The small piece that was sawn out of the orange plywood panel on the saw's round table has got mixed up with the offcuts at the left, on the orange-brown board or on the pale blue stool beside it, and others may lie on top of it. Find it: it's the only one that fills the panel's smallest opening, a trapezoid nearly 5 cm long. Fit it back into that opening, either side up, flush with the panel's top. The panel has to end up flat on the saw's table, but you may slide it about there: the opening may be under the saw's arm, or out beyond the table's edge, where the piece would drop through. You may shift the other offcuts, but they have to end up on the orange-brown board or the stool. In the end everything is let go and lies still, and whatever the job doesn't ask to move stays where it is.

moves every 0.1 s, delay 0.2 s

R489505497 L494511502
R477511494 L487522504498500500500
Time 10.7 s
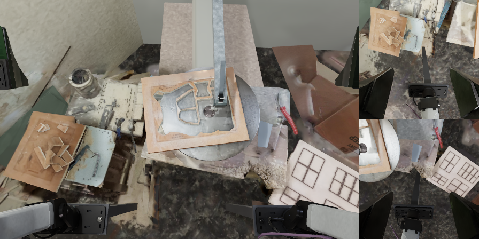C572 R589608306497588548600503501087 L413607307500586550600501498087

R466515490499499500500 L482531505
R462512487 L478529507501501500500
R464509488503502499500 L478528509503502501500
R466511488504504499500 L479526510504503501500
R467512490503504499500 L479525511504503501500
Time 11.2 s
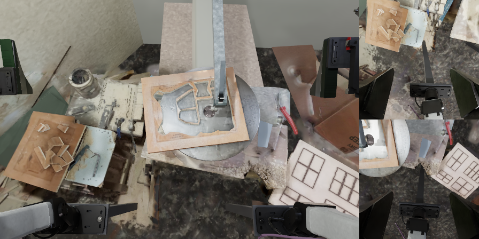C572 R575615303492590544600505508087 L406621308500591542600499500087

R467513491503505499500 L479525511504503501500
R467513492503505499500 L478527512504503501500
R467514491503506499500 L478531512502503501500
R467513492504506499500 L477533512501503500500
R467513493504506499500 L477536513500503500500
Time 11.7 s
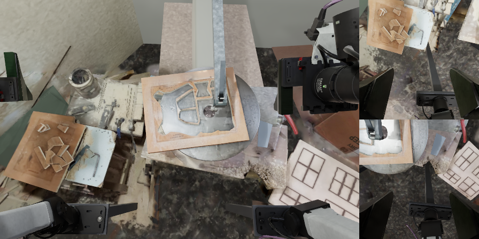C572 R557623298492591542599504511087 L397635310500591542600500500087

R468513495504506499500 L477537513500503500500
R468513496504506499500 L477537512500503500500
R467516499503506499500 L477536512501503500500
R465519501502505499500 L476536511500503500500
R465522503501505498500 L477537511
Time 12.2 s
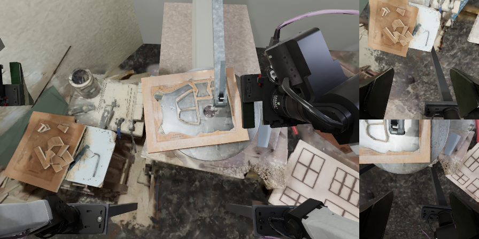C572 R543628294491590543599504512087 L389649312500592538600500500087

R464521504501505498500 L477537511500503500500
R464521505501504498500 L477538510500503500500
R464520506502504499500 L477538510499502499500
R463518508502504499500 L477538509
R462515510503503500500 L477539509499502499500
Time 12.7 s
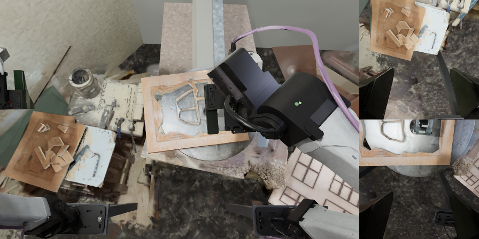C572 R527638294492591540599503513087 L381664316500593536600500499087

R460514512503503500500 L478538508499502499500
R459511514504502501500 L478539508499503499500
R459510515504502501500 L477538508499502500495
R459511515504502500500 L476537509499502500495
R459512515504502500500 L474535511500502500494
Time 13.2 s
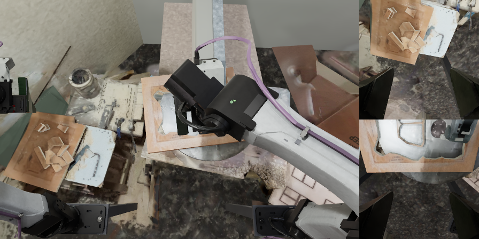C572 R510647297492592539599503514087 L372682317502595531600499498084

R460513515503502500500 L472533513500502501500
R461514515503501500500 L470531514
R461514515 L471531514501502502500
R461515515502501499500 L471532512500501501500
R461516514 L471533512499501501500
